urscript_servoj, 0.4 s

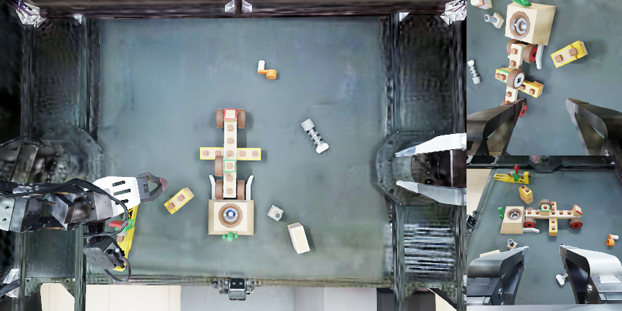R joints -1 -62 40 0 58 0, -3 -259 316, 0 80 -61, 100 0 0, 36. L joints -16 -28 39 11 55 56, -44 176 187, 3 -44 -90, -21 87 -43, 51. Camera -1 1 700, 4 2 -100, 1 -100 -2
servoj([-0.0162, -1.0811, 0.7023, 0.0071, 1.0090, -0.0065]) # right
rq_move(105) # right
servoj([-0.2729, -0.4961, 0.6784, 0.1838, 0.9543, 0.9834]) # left
rq_move(39) # left

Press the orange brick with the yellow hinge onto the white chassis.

servoj([-0.0125, -1.0543, 0.7080, 0.0031, 1.0026, -0.0027]) # right
rq_move(109) # right
servoj([-0.3759, -0.2948, 0.6609, 0.2479, 0.9313, 1.3433]) # left
rq_move(37) # left
